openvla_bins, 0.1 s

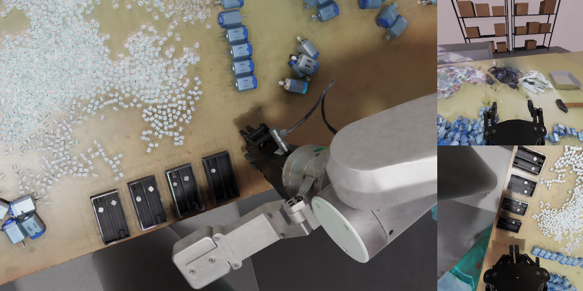R 44 15 676, -30 -9 95, -54 -81 -24, 3. L -319 -203 345, -22 -97 12, 94 -18 30, 70. Camera 694, 30 8 -95

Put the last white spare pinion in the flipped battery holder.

125 130 132 126 128 130 0 128 128 128 128 128 128 255
